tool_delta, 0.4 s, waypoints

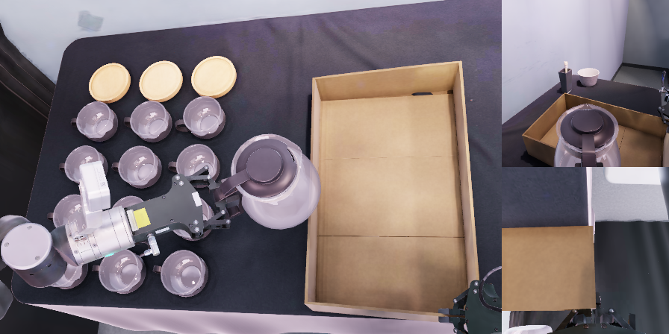R 83 792 77, -70 71 8, -12 0 -99, 3. L -200 647 233, 87 33 36, 38 2 -93, 20. Camera 875, -23 90 37, 97 25 0

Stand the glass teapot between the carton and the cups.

R500500500500500500497 L393479499523497490480
